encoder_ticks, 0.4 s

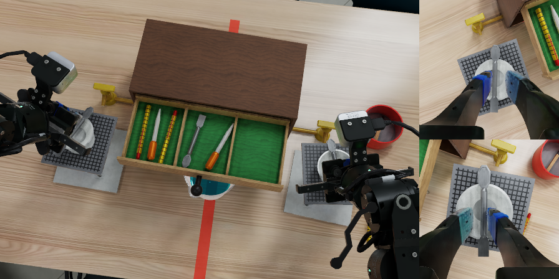R joints 1 33 -6 102 34 6 -67, 299 -196 140, 46 15 -88, 31 -95 0, 13. L joints -4 -47 4 104 -49 -10 68, 305 223 180, 46 -20 -86, -40 -92 0, 14. Camera 66 -31 899, 31 5 -95, 16 -99 0
2063,2419,1975,3205,2431,2117,1287,13,2007,1511,2096,3231,1494,1931,2822,14

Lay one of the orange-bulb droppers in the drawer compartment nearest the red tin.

2092,2472,1988,3288,2495,2064,1209,13,2007,1511,2096,3231,1494,1931,2822,13
